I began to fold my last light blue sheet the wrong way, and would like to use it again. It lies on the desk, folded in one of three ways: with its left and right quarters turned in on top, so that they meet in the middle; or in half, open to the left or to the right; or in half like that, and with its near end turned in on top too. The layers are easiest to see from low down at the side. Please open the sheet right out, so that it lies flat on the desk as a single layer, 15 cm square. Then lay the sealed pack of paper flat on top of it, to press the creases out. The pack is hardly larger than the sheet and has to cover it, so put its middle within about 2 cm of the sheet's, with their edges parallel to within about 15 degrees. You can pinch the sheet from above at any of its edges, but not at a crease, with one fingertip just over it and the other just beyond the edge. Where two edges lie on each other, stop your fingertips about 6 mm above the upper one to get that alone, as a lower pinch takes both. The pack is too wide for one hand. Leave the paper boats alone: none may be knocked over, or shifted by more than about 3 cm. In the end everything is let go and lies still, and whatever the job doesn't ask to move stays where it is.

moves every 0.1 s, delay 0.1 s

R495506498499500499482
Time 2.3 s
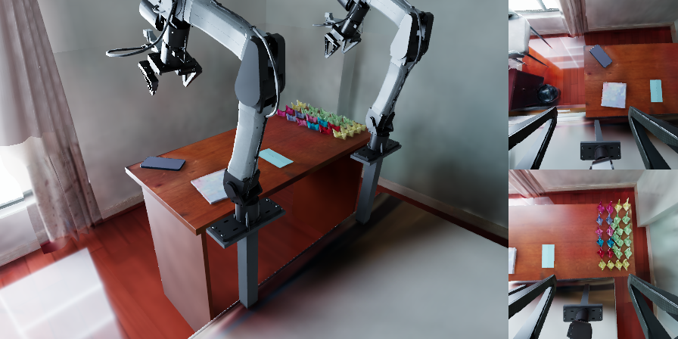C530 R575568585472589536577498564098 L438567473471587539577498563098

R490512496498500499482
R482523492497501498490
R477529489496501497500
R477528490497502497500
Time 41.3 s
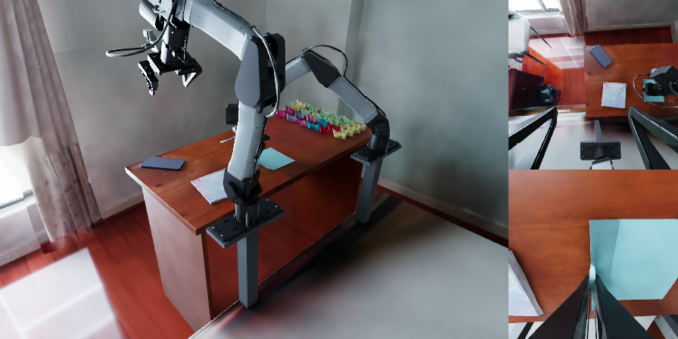C530 R498656532501600500579499562008 L438567473471587539577498564098

R496507497
R495508496
R496506497
R495503499500500501516
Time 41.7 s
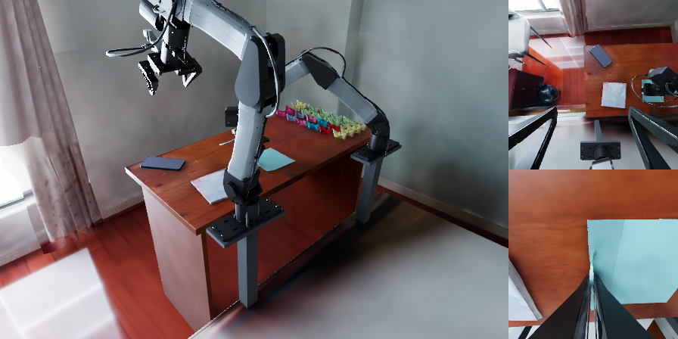C530 R497659531503600500579498562008 L438567473471587539577498564098

R495501500500500501516
R495500500500500501510
R497501500
hold
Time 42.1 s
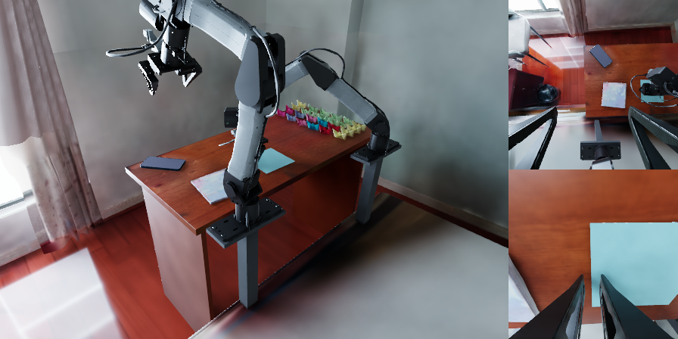C530 R496659531502600500579499562023 L438567473471587539577498564098

hold
hold
hold
hold
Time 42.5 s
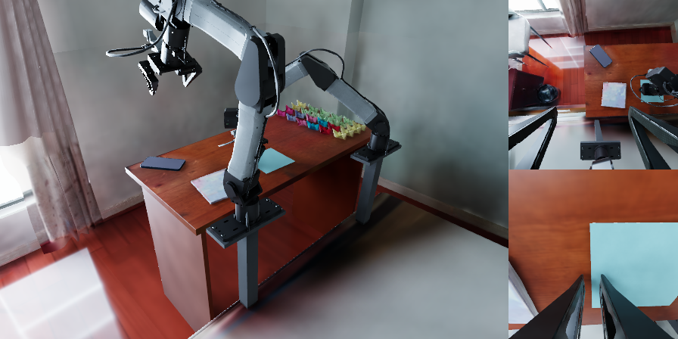C530 R496659531502600500579498562023 L438567473471587539577498564098

hold
hold
hold
hold
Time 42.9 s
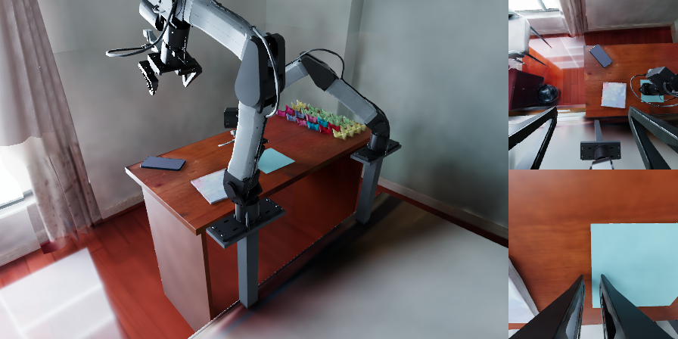C530 R496659531502600500579499562023 L438567473471587539577498564098

hold
hold
hold
hold
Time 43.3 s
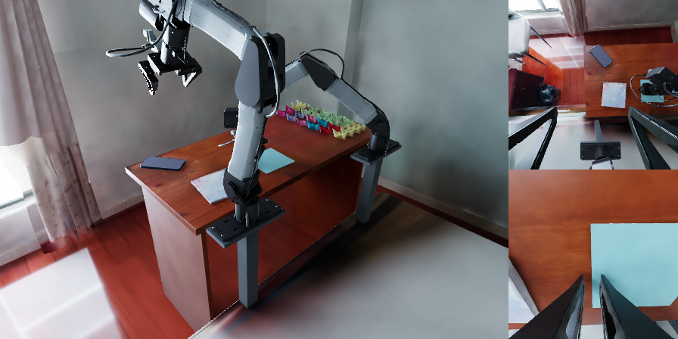C530 R496659531502600500579499562023 L438567473471587539577498564098

hold
hold
hold
hold
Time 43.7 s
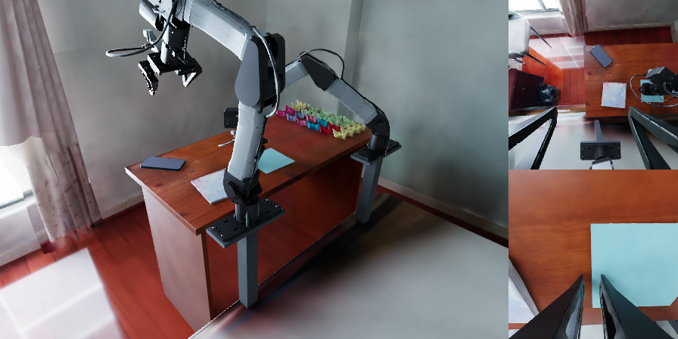C530 R496659531502600500579499562023 L438567473471587539577498564098

hold
hold
hold
hold
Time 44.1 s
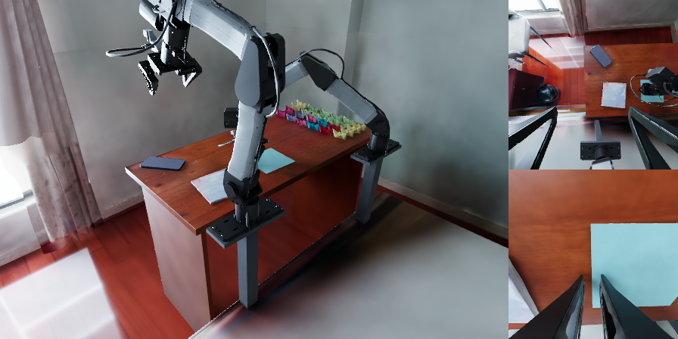C530 R496659531502600500579499562023 L438567473471587539577498564098

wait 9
R500495500 L501508501499501498500
R499489499 L502517503499501496500
R499483498 L505531505498502493493
R498479497 L506539508498503491493
R499478497 L506537509500504492500
